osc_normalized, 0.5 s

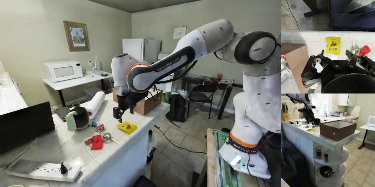R 586 269 78, 0 -7 -100, 13 99 -7, 87. Camera 262 676 471, 45 -79 -42, -86 -51 2

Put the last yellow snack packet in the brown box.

[-0.007, 0.003, -0.292, -0.127, 0.015, 0.033, -0.99]
